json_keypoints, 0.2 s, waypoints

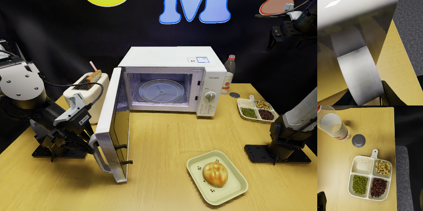R 270 -448 309, 47 -2 -88, 0 -100 2, 98. L -101 190 177, -19 -70 -69, -97 25 1, 22. Camera -326 6 483, 79 4 -61, 4 -100 -2
{"right": {"points": [214.3, -445.7, 415.2, 270.2, -388.6, 307.9, 270.1, -506.8, 310.1]}, "left": {"points": [-78.9, 274.4, 259.6, -121.7, 195.2, 177.5, -80.9, 184.8, 177.1]}}

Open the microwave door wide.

{"right": {"points": [214.2, -445.7, 415.2, 270.1, -388.6, 307.9, 270.0, -506.8, 310.1]}, "left": {"points": [-78.7, 287.7, 257.9, -123.9, 210.7, 175.4, -86.8, 198.8, 175.4]}}
